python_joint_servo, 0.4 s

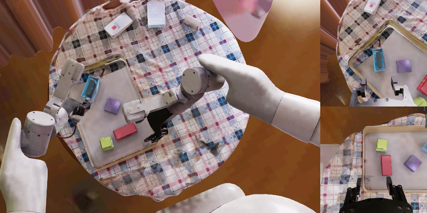R joints 33 26 -56 -78 -1 24 58, 388 7 127, -2 58 -81, 100 4 0, 49. L joints -29 28 42 -73 -15 41 -26, 536 145 128, 47 -37 -81, -69 -72 -8, 49. Camera 129 75 1264, 25 -11 -96, -39 -92 0
right.servo_j([0.573, 0.461, -0.977, -1.364, -0.014, 0.412, 1.005])
right.gripper.move(0.049)
left.servo_j([-0.513, 0.495, 0.727, -1.271, -0.260, 0.708, -0.458])
left.gripper.move(0.049)

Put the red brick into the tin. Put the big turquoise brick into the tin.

finish()
